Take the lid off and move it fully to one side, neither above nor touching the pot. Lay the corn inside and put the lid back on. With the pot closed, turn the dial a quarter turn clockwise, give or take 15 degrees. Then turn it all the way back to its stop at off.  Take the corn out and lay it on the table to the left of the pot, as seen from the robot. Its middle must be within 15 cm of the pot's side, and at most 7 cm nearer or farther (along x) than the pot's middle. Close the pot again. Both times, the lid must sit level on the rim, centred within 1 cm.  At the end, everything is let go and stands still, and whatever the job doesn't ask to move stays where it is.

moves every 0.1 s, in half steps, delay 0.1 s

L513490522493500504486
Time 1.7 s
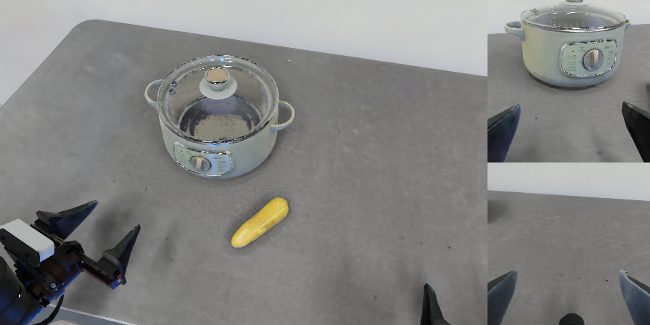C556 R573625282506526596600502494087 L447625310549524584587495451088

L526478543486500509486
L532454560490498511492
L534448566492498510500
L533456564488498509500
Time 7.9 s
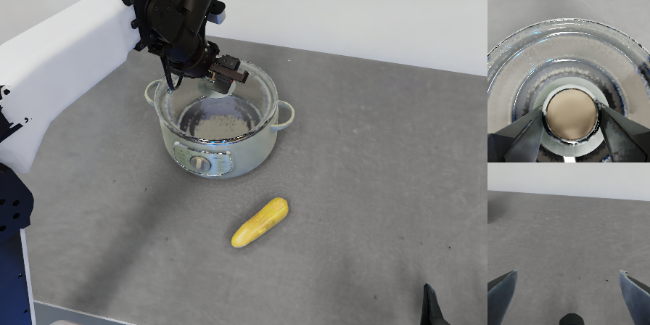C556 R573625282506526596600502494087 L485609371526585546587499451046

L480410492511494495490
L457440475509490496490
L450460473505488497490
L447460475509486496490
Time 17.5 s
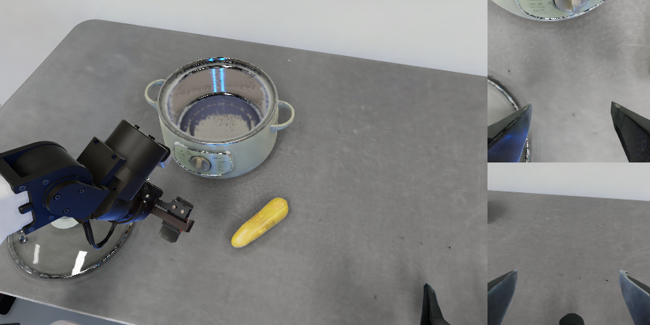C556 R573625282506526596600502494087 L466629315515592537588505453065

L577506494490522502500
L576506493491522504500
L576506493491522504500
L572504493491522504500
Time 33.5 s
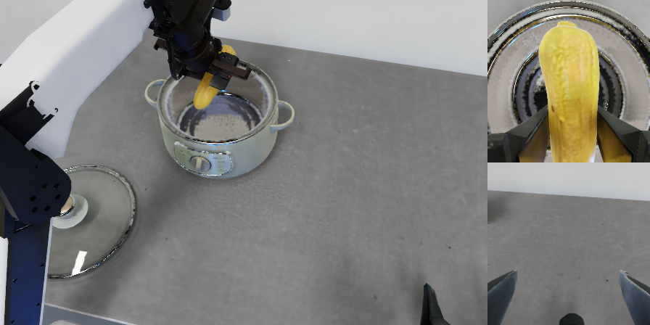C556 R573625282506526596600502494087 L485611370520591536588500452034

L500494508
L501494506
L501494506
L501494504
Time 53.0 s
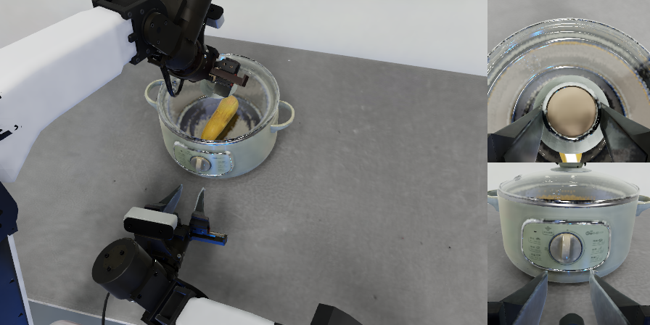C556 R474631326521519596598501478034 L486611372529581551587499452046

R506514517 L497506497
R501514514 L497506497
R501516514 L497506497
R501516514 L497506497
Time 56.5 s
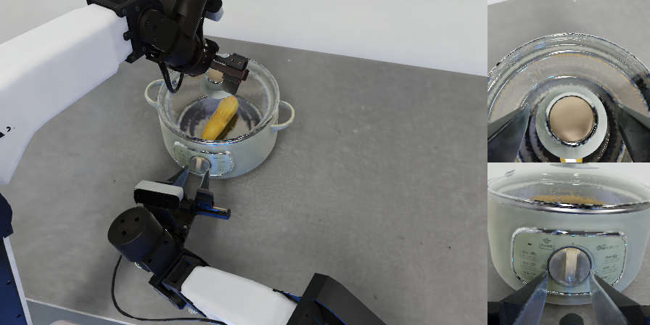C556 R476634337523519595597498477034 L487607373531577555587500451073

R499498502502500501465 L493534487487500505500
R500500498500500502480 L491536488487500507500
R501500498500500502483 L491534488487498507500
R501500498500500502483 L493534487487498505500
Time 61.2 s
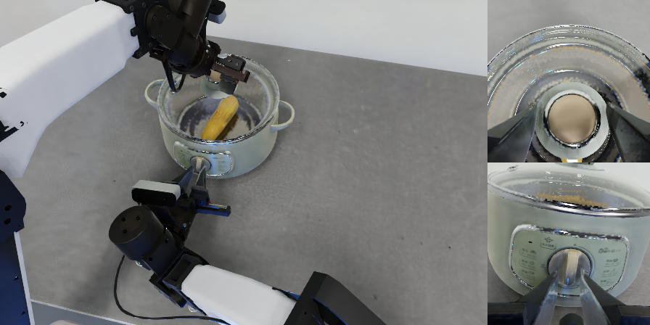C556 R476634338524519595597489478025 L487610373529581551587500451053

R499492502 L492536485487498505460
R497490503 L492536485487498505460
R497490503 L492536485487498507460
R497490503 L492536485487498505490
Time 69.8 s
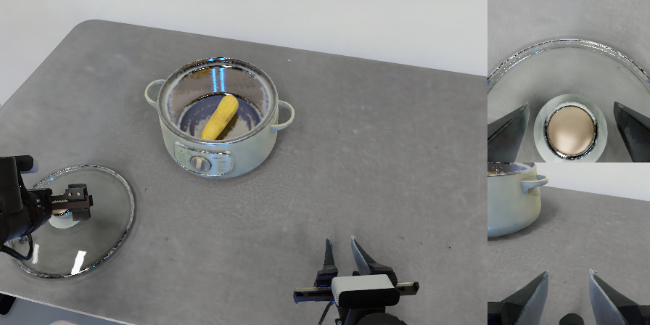C556 R535630301497529596600497504033 L414640326495578563600499510073

R497482503508500506500 L501522477488500501500
R497482503508500506500 L499492478488500501500
R499480502508500506500 L499464478487498499500
R498482500505500505500 L521442491484506500500
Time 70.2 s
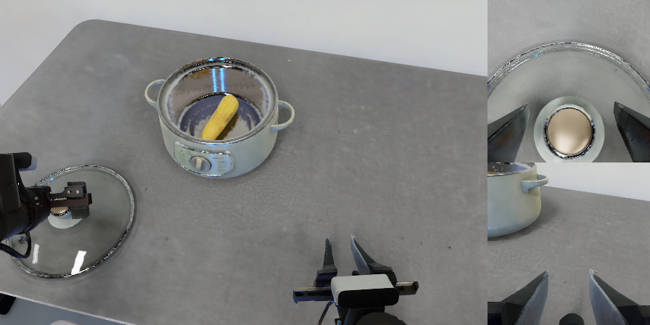C556 R535630301497528596600497504033 L415636327495577564600499509073

R498482500505500505500 L543444500478512501500
R499484502505500505500 L557466505476516502500
R499482502507500504500 L555490506474514504500
R499482502508500506500 L553500506474516504500
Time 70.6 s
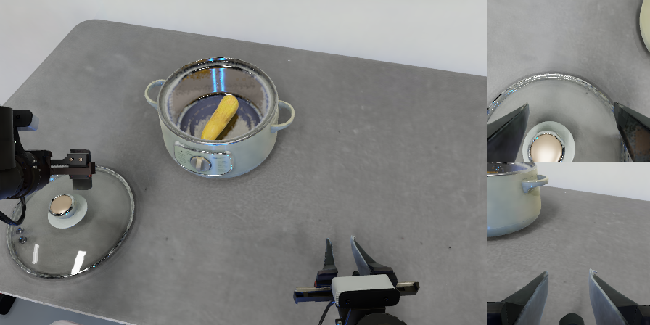C556 R535630301497529596600497504033 L424622332501579561600499500073

R499482502508500506500 L533506501479510505500
R497482503506500507500 L533506501479510505500
R497482503505500505500 L543502507479514505500
R499482502505500505500 L552496512479516505500
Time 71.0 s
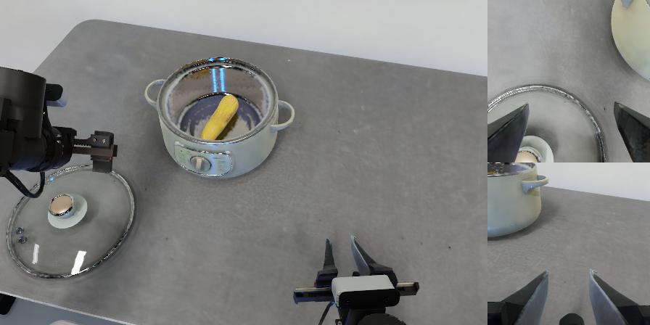C556 R535630301497529596600497504033 L433617338505582557600500490073

R499482502507500504500 L535506502479512505500
R497482503508500506500 L533510502479510507500
R497482503508500506500 L543510508479514507500
R499480502506500507500 L553506514479516507500
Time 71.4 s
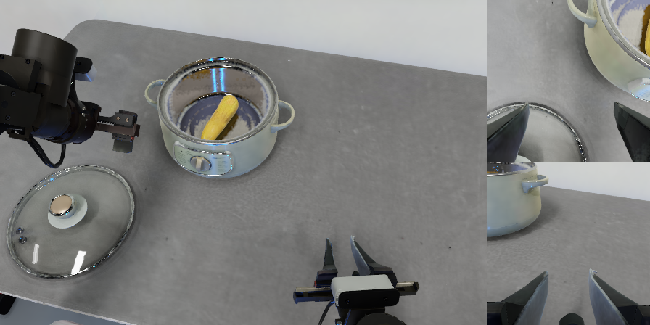C556 R535630301497528596600497504033 L443613344510585552598501481073

R499482502505500505500 L533512502479512507500
R499484502505500505500 L533518502479510507486
R497484503505500505500 L542520511479512507486
R497482503507500504500 L554518518479516507492
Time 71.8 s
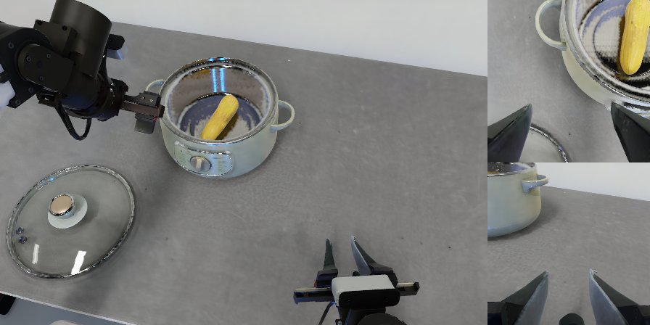C556 R535630301497529596600497504033 L453610350513587548596501473065

R497482503507500504500 L534520504481512506500
R499480504508500506500 L534526504481510508500
R499480504508500506500 L542528511479512509500
R499480502506500507500 L552530519479514509500
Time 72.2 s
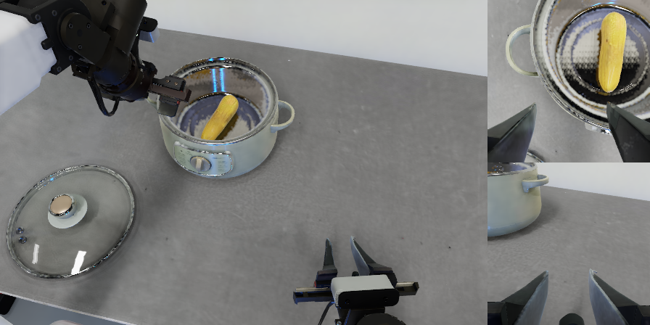C556 R535630301497529596600497504033 L463609357516588544594500466061

R497482503506500507500 L532532505481510508500
R497484503505500505500 L530534505481508508500
R497484503505500505500 L535534508481508508500
R497480503508500506500 L537540508481510508500
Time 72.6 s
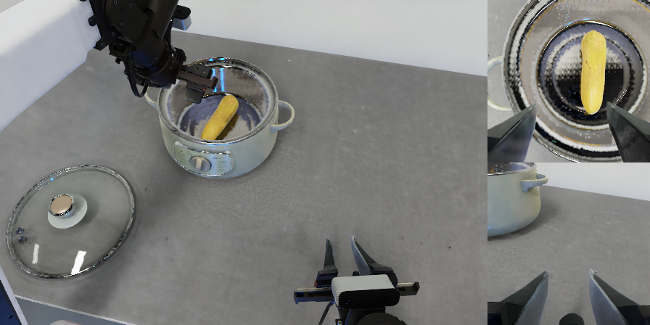C556 R535630301498529596600497504033 L473610364518589541592500460061

R497480503508500506500 L527540500482508510500
R497480503508500506500 L516534496482506510500
R497482503507500504500 L508534492484506510500
R497482503505500505500 L504534491484504510500
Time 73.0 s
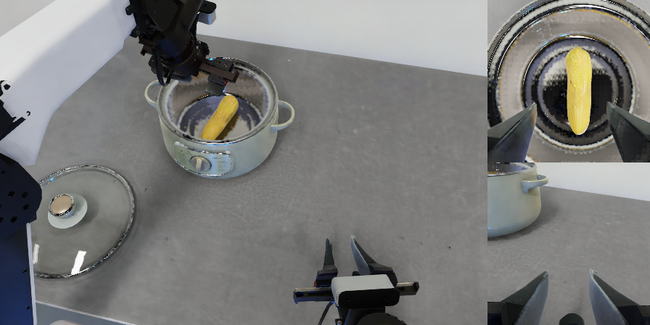C556 R535629301497528596600497504033 L480611368519591538590499456061

R500486502505500505500 L504534489483504508500
R500488502 L503534487483504508500
R499488502 L501534485483504508500
R498490500 L501534485486504509500
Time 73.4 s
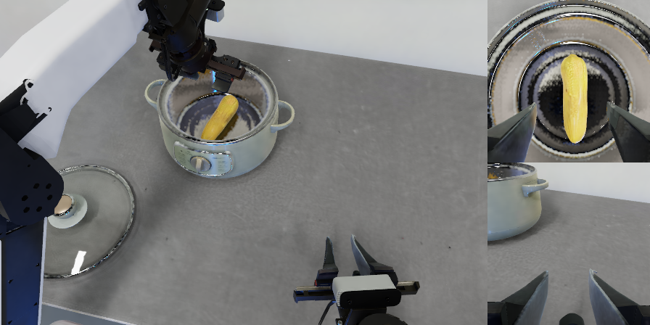C556 R535629301497527596600498504033 L483612371520591537589499454061

R498490500 L501534485484504510500
R498490500 L497534486486502509500
R498490500 L490536482484500510500
R499490502 L487532480486500509500
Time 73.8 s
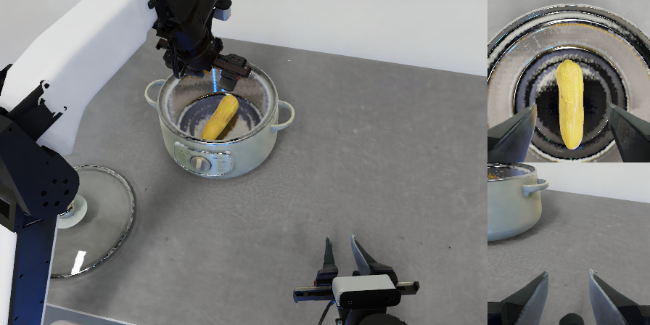C556 R535629301497527596600498504033 L485612372520591536588499453061

R500490502 L487532480486500509500
R500488502 L487532480485500508500
R498488500 L489532480485502508500
R498490500 L487532480486502509500
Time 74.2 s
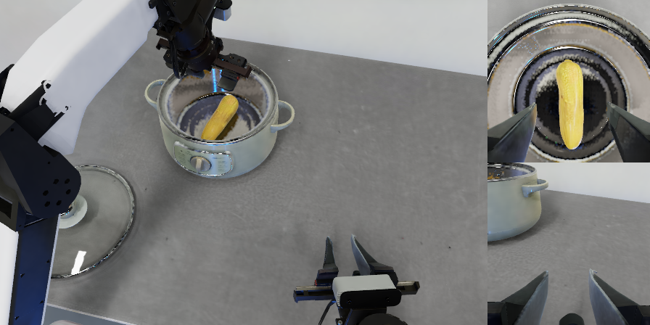C556 R535628302497527596600498503033 L485612372520591536588499453061

R498490500 L487532480486500509500
R498490500 L487532480486500509500
R498490500 L487532480488500509500
R498490500 L487532480487500507500
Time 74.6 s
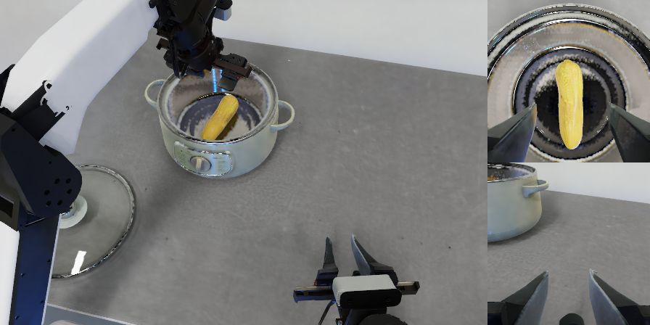C556 R535628301497527596600498504033 L485612372520591535588499452061

R500492500 L487530480487500507500
R500492502 L488522482487500507500
R499492502 L487522480488500509500
R499490502 L485526481488500509500
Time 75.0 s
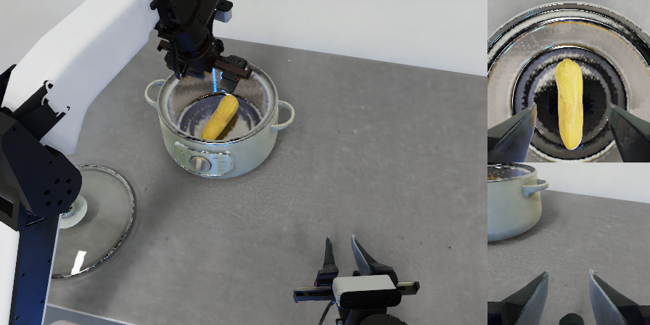C556 R535629301497527596600498504033 L485613372520591535588499452061

R498488500 L485532479486500509500
R498488500 L487532478485500508500
R498488500 L487530480487500507500
R498490500 L485530481488500509500
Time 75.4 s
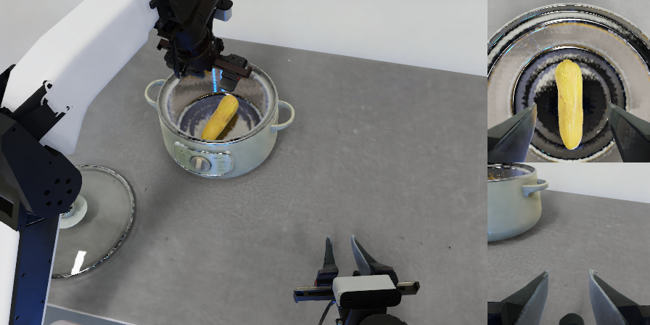C556 R535628301497527596600498504033 L485613372520592535588499452061

R499490502 L485526481488500509500
R499492502 L487524480487500507500
R499490502 L487524480487500507500
R499488502 L485524481488500509500
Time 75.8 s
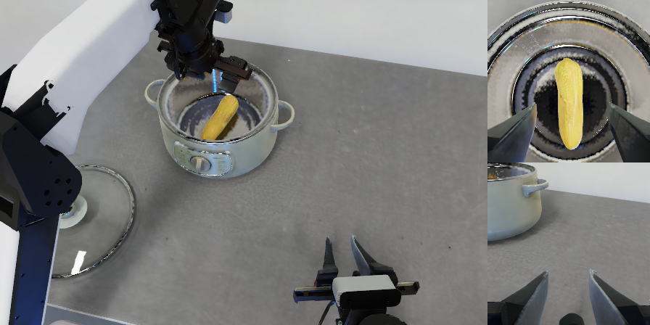C556 R535629301497527596600498504033 L485613372520592535588499452061

R499488502 L485524481488500509500
R499490502 L487526480487500507500
R499490502 L487526480487500507500
R499488502 L485526481488500509500
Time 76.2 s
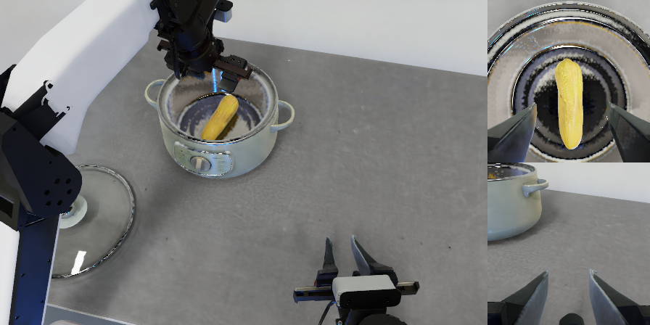C556 R535629301497527596600498504033 L485613372520592535588499452061

R499488502 L485526481488500509500
R499488502 L487526480488500509500
R499488502 L487528480487500507500
R499488502 L487526480487500507500
R499490502 L484546475480500513500
R498490500 L481562470473498517500
R499488502 L478590468468496520500
R499488502 L478606466466496520500
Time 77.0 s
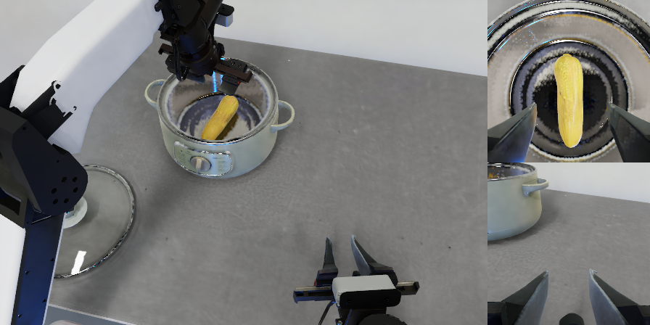C556 R535629301497527596600498504033 L485617371518594531588499453061

R499490502 L481586470473496517500
R499488502 L484586477478498513500
R499488502 L489592488484498510500
R499488502 L489580488486500509500
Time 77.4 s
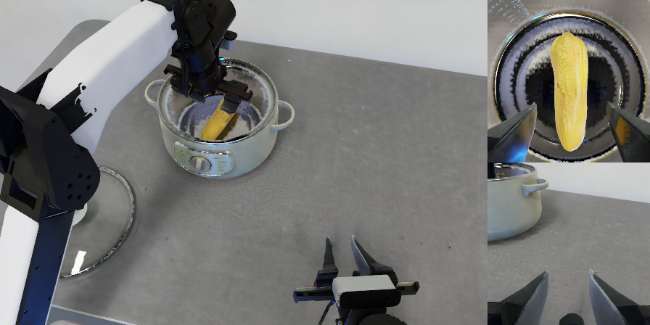C556 R535629301497527596600498504033 L484629370513597523589499454060

R499490502 L489566486488500509500
R499490502 L489556486490500509500
R499488502 L487556487488500509500
R499488502 L486556485488500509500
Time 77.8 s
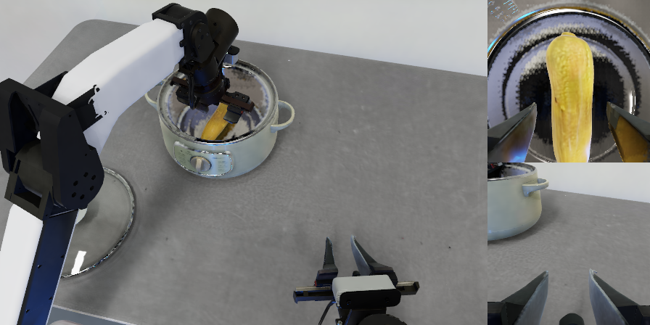C556 R535629301497527596600498504033 L485636371513596523589499454060

R499488502 L485548479486500509460
R499488502 L484536477486500509460
R499488502 L482530477486500509460
R499488502 L482530477486500509465
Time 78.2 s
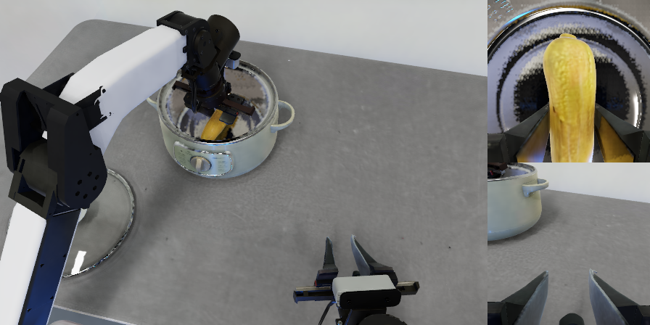C556 R535629301497527596600498504033 L486639372513597523589499454035

R499488502 L482530475486500509466
R498492500 L482530475486500509467
R498492500 L482530475486500509490
R499492502 L481508470488500509490
R499492502 L478484466488500509490
R498492500 L475450463491500506490
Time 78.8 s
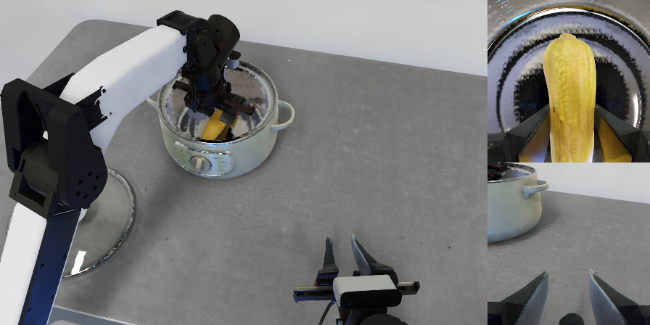C556 R535628301497527596600498504033 L485638372512597523589499454034

R498492500 L477424464497502503490
R499492502 L481414470502502500490
R499492502 L482416474504504499490
R498492500 L484438475502504500490
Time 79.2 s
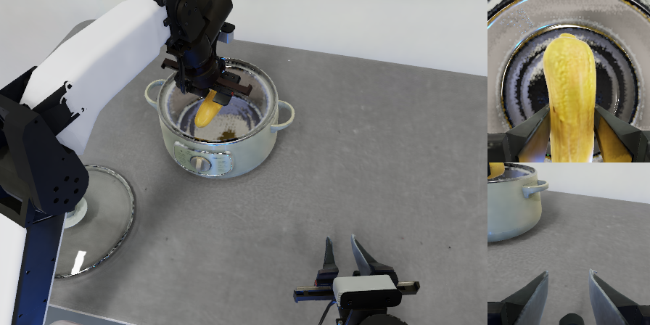C556 R535628301497527596600498504033 L484620370516594529589499454034

R498492500 L484458477499502502490
R498492500 L485492479493502506490
R499492502 L485514479487502507490
R499492502 L485522479487500507490
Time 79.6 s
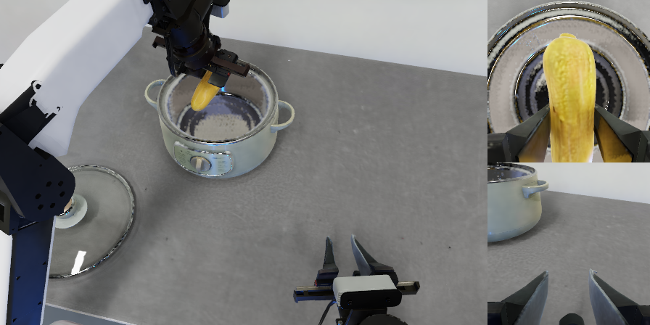C556 R535628301497527596600499504033 L484610370520592535588499453034

R500494500 L485524481487500507490
R500494500 L485526481487500507490
R498496500 L486524483487500507490
R498498500 L486524483487500507490
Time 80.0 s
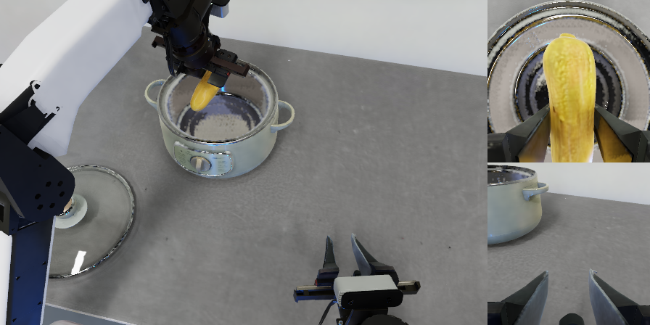C556 R535628302497526597600499504033 L484609369520592535588499452034

R500496500 L486524483487500507490
R500494500 L485526481488500509490
L485526481488500509490
L485526481488500509490
